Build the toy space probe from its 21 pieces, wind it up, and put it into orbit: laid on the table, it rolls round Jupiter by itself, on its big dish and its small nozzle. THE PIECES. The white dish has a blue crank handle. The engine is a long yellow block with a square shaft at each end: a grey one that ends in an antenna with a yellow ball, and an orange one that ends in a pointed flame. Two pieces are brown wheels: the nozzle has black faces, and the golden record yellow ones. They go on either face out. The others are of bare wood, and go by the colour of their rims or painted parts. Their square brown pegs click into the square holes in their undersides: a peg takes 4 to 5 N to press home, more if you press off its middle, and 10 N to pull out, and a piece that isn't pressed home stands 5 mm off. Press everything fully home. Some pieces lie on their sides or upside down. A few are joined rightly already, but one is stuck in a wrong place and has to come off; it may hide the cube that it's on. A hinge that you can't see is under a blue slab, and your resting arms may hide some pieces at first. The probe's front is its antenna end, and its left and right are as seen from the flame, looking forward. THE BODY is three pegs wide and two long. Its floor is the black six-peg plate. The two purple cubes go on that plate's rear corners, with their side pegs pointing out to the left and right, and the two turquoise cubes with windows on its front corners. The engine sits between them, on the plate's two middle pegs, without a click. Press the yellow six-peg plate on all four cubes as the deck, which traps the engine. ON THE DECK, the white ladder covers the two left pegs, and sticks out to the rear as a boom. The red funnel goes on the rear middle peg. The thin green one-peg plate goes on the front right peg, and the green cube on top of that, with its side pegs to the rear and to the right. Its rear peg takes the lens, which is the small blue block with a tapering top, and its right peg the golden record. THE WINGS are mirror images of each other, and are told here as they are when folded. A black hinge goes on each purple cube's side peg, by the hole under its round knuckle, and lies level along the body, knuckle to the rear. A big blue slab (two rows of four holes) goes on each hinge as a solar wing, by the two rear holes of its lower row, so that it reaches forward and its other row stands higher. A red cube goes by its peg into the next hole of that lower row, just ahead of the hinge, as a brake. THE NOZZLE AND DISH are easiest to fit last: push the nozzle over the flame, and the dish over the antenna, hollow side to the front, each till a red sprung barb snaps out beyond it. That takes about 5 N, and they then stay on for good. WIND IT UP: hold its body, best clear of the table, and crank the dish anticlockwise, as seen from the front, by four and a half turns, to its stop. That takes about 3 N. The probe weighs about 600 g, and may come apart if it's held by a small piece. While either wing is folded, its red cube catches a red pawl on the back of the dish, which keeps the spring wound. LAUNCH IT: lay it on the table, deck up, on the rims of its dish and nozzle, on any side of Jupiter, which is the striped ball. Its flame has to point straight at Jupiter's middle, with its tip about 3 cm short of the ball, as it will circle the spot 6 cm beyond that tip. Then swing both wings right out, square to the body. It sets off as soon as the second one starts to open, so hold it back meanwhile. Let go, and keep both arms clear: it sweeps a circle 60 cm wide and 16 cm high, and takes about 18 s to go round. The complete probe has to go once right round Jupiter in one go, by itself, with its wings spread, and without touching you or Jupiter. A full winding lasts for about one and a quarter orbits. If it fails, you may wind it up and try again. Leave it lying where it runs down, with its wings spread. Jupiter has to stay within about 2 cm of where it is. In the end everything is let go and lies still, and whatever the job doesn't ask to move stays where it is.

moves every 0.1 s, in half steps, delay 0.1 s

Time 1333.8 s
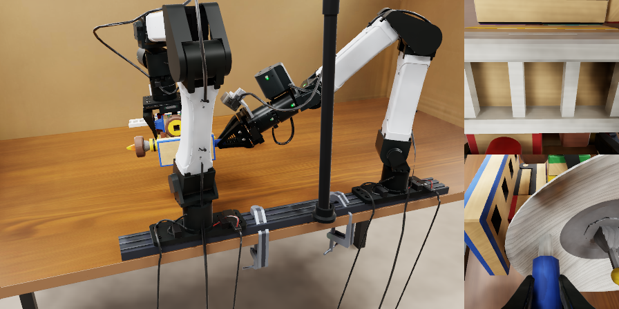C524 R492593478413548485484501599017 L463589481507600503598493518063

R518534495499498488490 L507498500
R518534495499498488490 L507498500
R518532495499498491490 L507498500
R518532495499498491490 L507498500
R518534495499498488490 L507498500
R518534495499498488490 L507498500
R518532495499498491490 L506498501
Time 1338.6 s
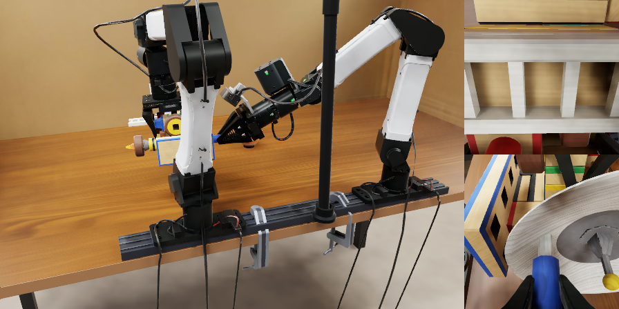C524 R492591478413547484482502598017 L463588480506600502598494517063

R520602540504510485490 L515504490494506492490
R514588553507512488490 L515506487494506492490
R507568570507512493490 L513506487493506493490
R502550581509512496490 L512508482491506494490
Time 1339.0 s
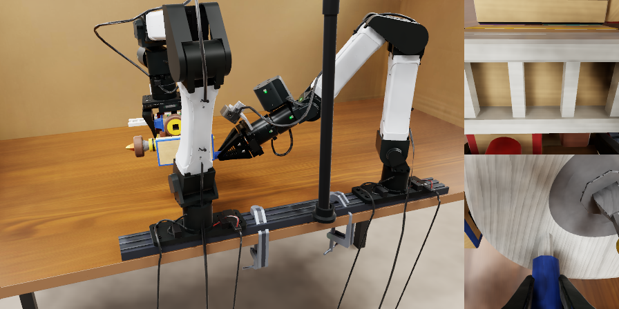C524 R492602480414549484484502599017 L463588479506600501598494516063

R495526588510510500490 L511510480489506495490
R490506592511510505490 L510512479488506496490
R484482591510508508490 L505514482489504498490
R480466588510506510490 L503514483490504500490
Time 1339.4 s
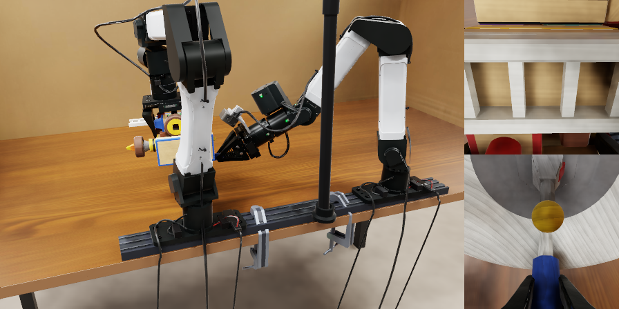C524 R490606490413548486484501599017 L463588479506600500599494515063

R481448578510504510490 L500514486490502500490
R480438567510502510490 L499516488490500500490
R484438555510502510490 L499516488491500501490
R486436543509500513490 L499516491493500500490
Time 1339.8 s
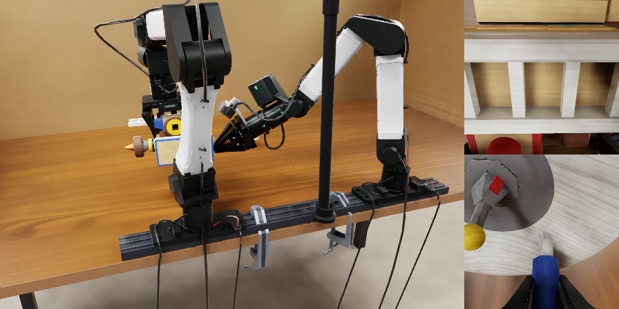C524 R488603497413547485483501599017 L463588478505600499599495515063

R488436535509500513490 L500516493493500500490
R490436531508500512490 L499516496494500499490
R491434526508500512490 L499516496494500499490
R492432524509500513490 L499516496
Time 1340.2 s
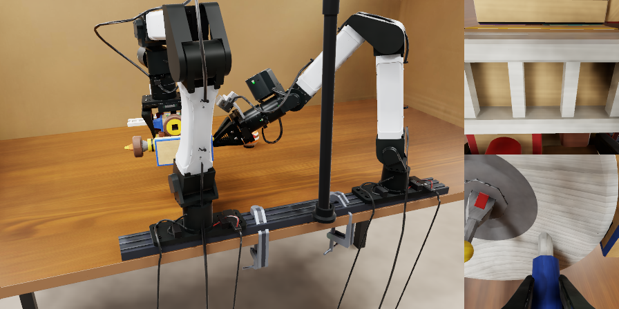C524 R487600500413547484482502598017 L462588479505600499599495516063

R493434522507500514490 L499516496494500499490
R497440517507500510490 L501512502497500499490
R501444512504500507490 L502510506501500497490
R502446511504498507490 L503510508
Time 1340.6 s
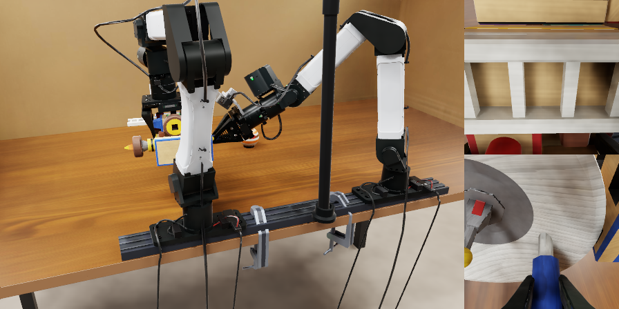C524 R487598501414548483482502598017 L462588479505600500599495516063

R500448510504498509490 L502510506
R497450509505498511490 L501510504
R496452508506498513490 L498510504
R496452508506498513490 L498510504
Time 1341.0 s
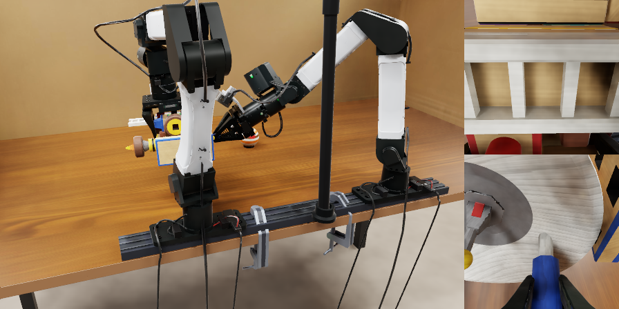C524 R488598501415550483482503598017 L463588479506600500599494516063

R496454508505498511490 L499510503
R496452508505498511490 L499510503
R496452508506498513490 L499510503
R496452508506498513490 L499510503
R497454507506498513490 L499510503
R497454507506498513490 L499510503
R496454505505498511490 L500508500
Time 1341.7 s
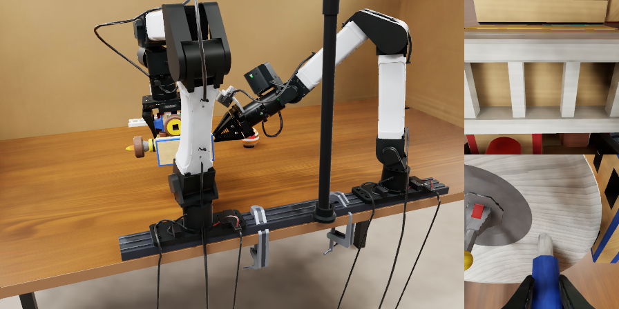C524 R488598501415550483483503598017 L463588479506600500599494516063

R495452503505498511490 L501506497
R497452502506496513490 L501506497
R495452503506496513490 L501506497
R497452502506496513490 L501506497
R497452502506496513490 L501506497
R497452502506496513490 L501506497
R497452502506496513490 L501506497
R497452502506496513490 L501506497
R496456501505496511490 L499506496
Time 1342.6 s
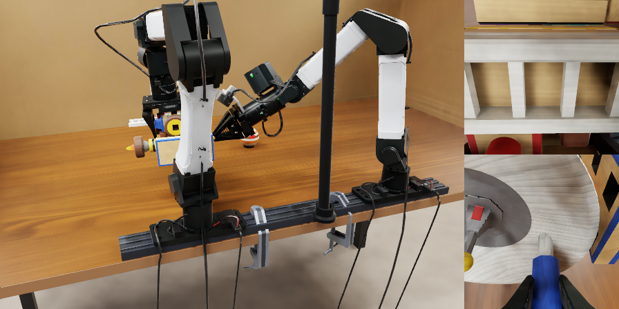C524 R488597502415550485484502599017 L463589480506600500599494516063

R496464498504496509490 L499506496
R497476495502496506490 L498504494
R497484495501496504490 L498504494
R498488497 L498504494
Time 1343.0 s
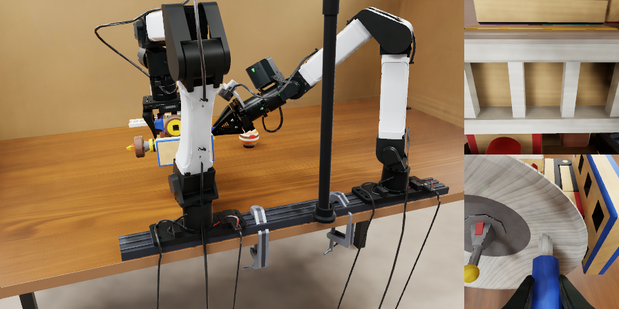C524 R487594502413547485484500599017 L463589480506600501599494516063

R499490496 L500504493
R498490494 L500504493
R499490496 L500502493
R499490496 L500502493
R499490496 L500502493
R499490496 L500502493
R499490496 L500502493
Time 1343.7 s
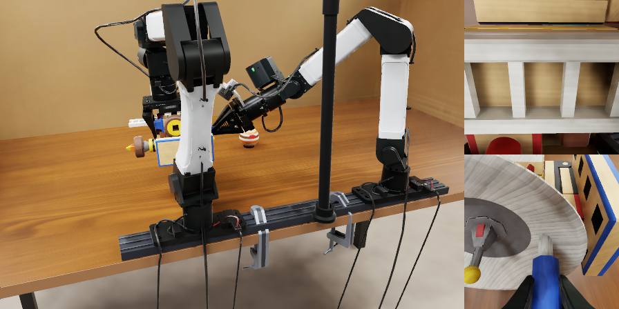C524 R487593503413547485483500599017 L463589480506600501599494516063

R499492496 L501502494
R499494496 L499502496
R499496496
R499498496
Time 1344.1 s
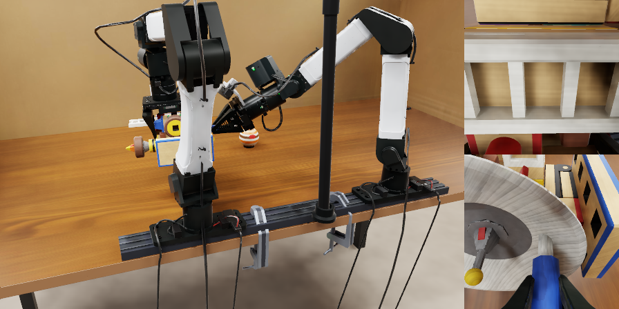C524 R487592502413547485483500599017 L463589480506600500599494516063

hold
hold
hold
R498484494499496503490 L499502498500498500490
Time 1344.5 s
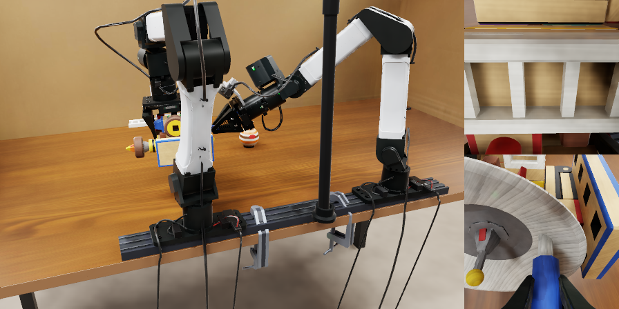C524 R487592502413546485483500598017 L463589480506600500599494516063

R496468491501496504490 L497502499
R497450478499494506490 L495502503502496503490
R499438467499492506490 L493500507504496502490
R505440446496490505490 L492498510505496504490
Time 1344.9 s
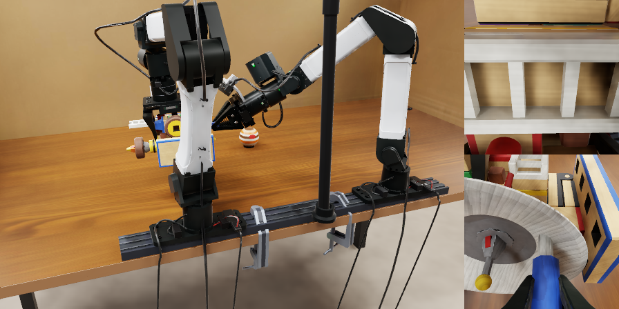C524 R488589501413547483482501598017 L463589480507600500598493517063

R507444428494488502490 L490496514508494504490
R513464416493490497490 L491494516509494503490
R516484407492490496490 L494492519511494502490
R521512406492492491490 L494492516510496500490
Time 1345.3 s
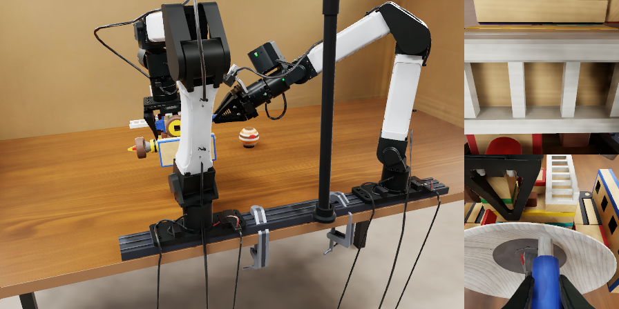C524 R489582494414548482480502598017 L463589481507600502598492518063

R528536406492494488490 L498490516510496500490
R530560412493496486490 L502490511509498499490
R533580420494498485490 L503490508508500497490
R532600437496500483490 L504490502506500498490
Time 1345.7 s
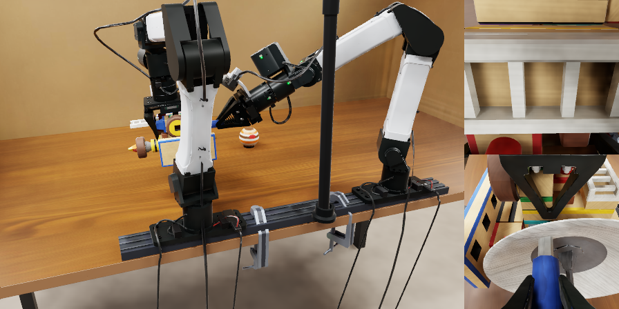C524 R491584485415549484482501598017 L464589481508600502598492518063

R533616449496502481490 L507490500503502498490
R530626473496504481490 L509490496502502496490
R527638494497506478490 L510490493501504494490
R521640520499510477490 L510492493501504494490
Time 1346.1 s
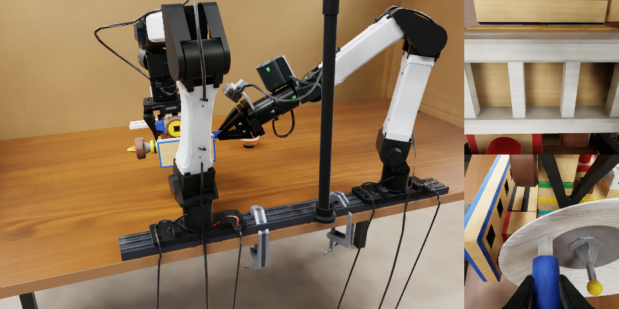C524 R492588480412545485482499598017 L463590480507600500598494517063

R519642543500514476490 L515492490500506493490
R515632565503516476490 L521494488498508489490
R511620591505522479490 L524496486497510488490
R504598613508524483490 L526498485495514486490
